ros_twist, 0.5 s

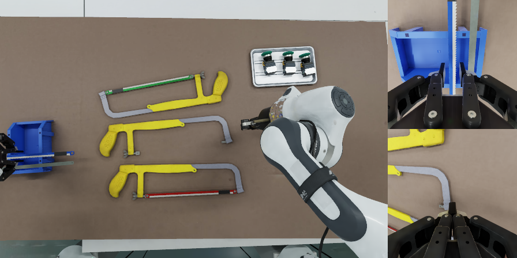R 501 -196 79, -5 40 -92, 10 -91 -40, 1. L 410 515 106, 1 1 -100, -100 -5 -1, 25. Camera 421 -15 889, 9 -2 -100, -1 -100 2

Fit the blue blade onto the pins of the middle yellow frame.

right_twist: {linear: {x: 0.001, y: 0.000, z: 0.000}, angular: {x: 0.00, y: 0.00, z: 0.00}}
right_gripper: {position: 0.000}
left_twist: {linear: {x: 0.000, y: 0.001, z: -0.024}, angular: {x: 0.00, y: 0.00, z: 0.00}}
left_gripper: {position: 0.025}
